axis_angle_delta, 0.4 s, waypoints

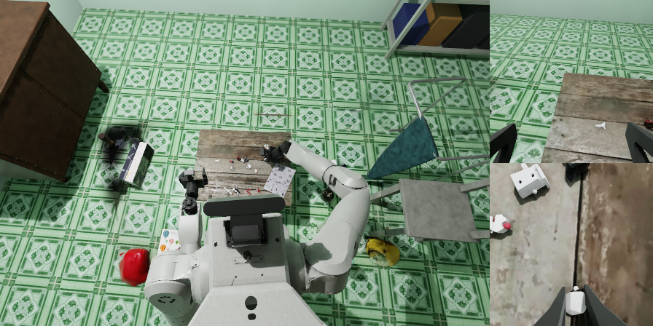R 574 -157 14, 2 56 -83, 100 -5 -1, 15. L 454 238 258, 94 -3 -35, -3 -100 0, 89. Camera 60 -3 1391, 34 -1 -94, -8 -100 -1

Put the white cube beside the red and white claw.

right position: -0.2 0.2 1.9; rotation: -0.98 0.12 0.13 0.5; gripper: 0.9
left position: 0.0 0.0 0.0; gripper: 8.9
